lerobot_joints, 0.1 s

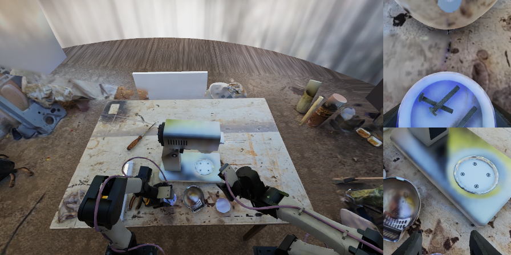R joints 42 67 40 -12 -3 -3, 253 -70 179, 53 55 -64, 72 -69 0, 36. L joints -5 99 34 -18 43 83, 234 175 20, 3 -68 -73, -100 0 -5, 61. Camera -86 46 924, 66 2 -75, 2 -100 -1
{"right_j1.pos": 41.9, "right_j2.pos": 67.5, "right_j3.pos": 39.6, "right_j4.pos": -12.2, "right_j5.pos": -3.3, "right_j6.pos": -2.8, "right_grip.pos": 40, "left_j1.pos": -5.1, "left_j2.pos": 98.8, "left_j3.pos": 34.1, "left_j4.pos": -18.1, "left_j5.pos": 42.7, "left_j6.pos": 83.3, "left_grip.pos": 68}

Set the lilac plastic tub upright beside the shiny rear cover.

{"right_j1.pos": 41.9, "right_j2.pos": 67.5, "right_j3.pos": 39.6, "right_j4.pos": -12.2, "right_j5.pos": -3.3, "right_j6.pos": -2.8, "right_grip.pos": 40, "left_j1.pos": -5.3, "left_j2.pos": 99.3, "left_j3.pos": 33.3, "left_j4.pos": -19.0, "left_j5.pos": 43.7, "left_j6.pos": 83.1, "left_grip.pos": 63}
